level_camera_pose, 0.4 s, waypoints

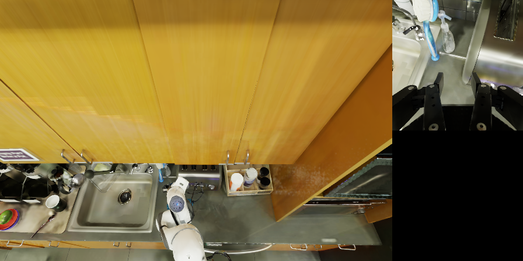R -173 1199 453, -17 79 59, 97 3 24, 44. Camera 1553, -3 82 58, 100 3 0
R457800363483579559597503524044

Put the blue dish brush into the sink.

R432817379472567569595510529044
